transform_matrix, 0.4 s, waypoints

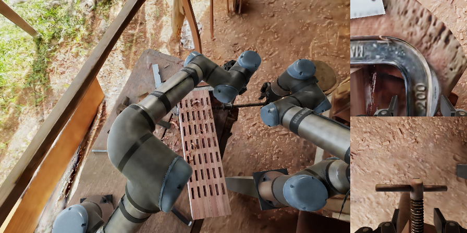R 400 -434 46, 0 -1 -100, -100 5 0, 48. L 455 -262 50, 0 0 -100, -5 -100 0, 59. Camera 113 40 897, 30 -4 -95, -13 -99 0
right matrix: -0.053 -0.999 -0.001 0.400 -0.999 0.053 -0.005 -0.434 0.005 0.001 -1.000 0.046; gripper: 0.048
left matrix: 0.999 -0.046 0.004 0.455 -0.046 -0.999 -0.004 -0.262 0.005 0.004 -1.000 0.050; gripper: 0.059

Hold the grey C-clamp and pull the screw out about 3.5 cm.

right matrix: -0.050 -0.999 0.000 0.400 -0.999 0.050 -0.005 -0.435 0.005 0.000 -1.000 0.038
left matrix: 0.999 -0.046 0.002 0.453 -0.046 -0.999 -0.002 -0.262 0.002 0.002 -1.000 0.030
